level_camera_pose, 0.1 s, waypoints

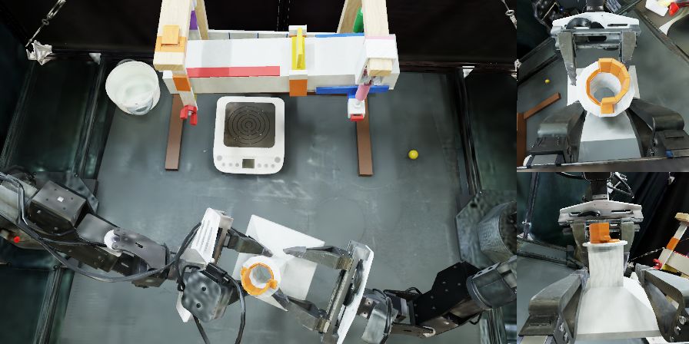R 36 605 71, -95 -19 25, 31 -41 86, 60. L 3 613 79, 85 53 -6, -31 41 -86, 42. Camera 836, 0 93 36, 100 0 0
R509651268405481525531459586060 L501653270585553494469541414042

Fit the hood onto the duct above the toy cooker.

R508652268405482525531458585060 L501653270585553494469541414029
